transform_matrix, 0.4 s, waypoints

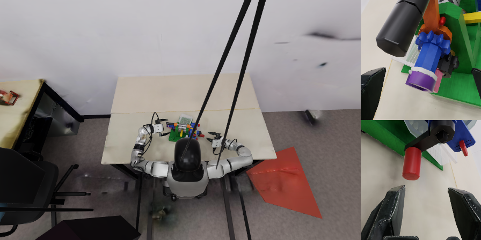R 285 -158 67, 52 77 -37, 67 -9 74, 41. L 319 129 143, 39 -83 -40, -87 -18 -46, 81. Camera -179 24 1119, 49 2 -87, 1 -100 -1
right matrix: -0.538 0.667 0.515 0.285 0.628 -0.090 0.773 -0.158 0.562 0.739 -0.370 0.067; gripper: 0.041
left matrix: -0.313 -0.867 0.388 0.319 -0.522 -0.184 -0.833 0.129 0.793 -0.463 -0.395 0.143; gripper: 0.081

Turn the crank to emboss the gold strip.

right matrix: -0.520 0.686 0.509 0.275 0.616 -0.112 0.780 -0.151 0.592 0.719 -0.365 0.060; gripper: 0.042
left matrix: -0.313 -0.867 0.387 0.319 -0.522 -0.184 -0.833 0.129 0.794 -0.462 -0.395 0.142; gripper: 0.082
